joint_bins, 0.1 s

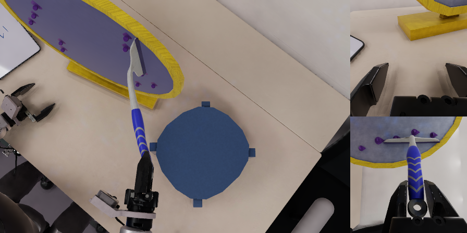R joints -70 -81 1 26 8 -26 57, 347 -229 439, 84 54 -1, 0 1 100, 23. L joints 5 15 10 -14 -9 12 -17, 307 195 27, 96 -12 -25, -14 -99 -5, 86. Camera 326 -310 1189, 16 12 -98, 62 -78 1

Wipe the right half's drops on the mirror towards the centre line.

125 132 131 119 128 135 127 0 128 128 128 128 128 128 128 255
